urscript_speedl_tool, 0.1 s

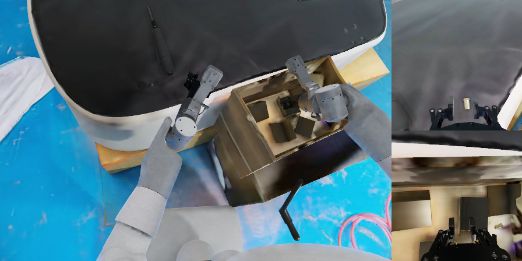R 462 714 406, 8 87 49, 88 -29 38, 24. L 139 673 440, 29 30 91, 93 15 -35, 29. Camera 1486, 16 92 35, 99 -17 0

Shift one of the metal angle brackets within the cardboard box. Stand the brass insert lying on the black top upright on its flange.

speedl(in_tool([-0.030, -0.020, 0.029, -0.03, -0.08, 0.10]), a=5) # right
rq_move(172) # right
speedl(in_tool([0.000, 0.008, 0.016, -0.05, 0.02, 0.10]), a=5) # left
rq_move(155) # left
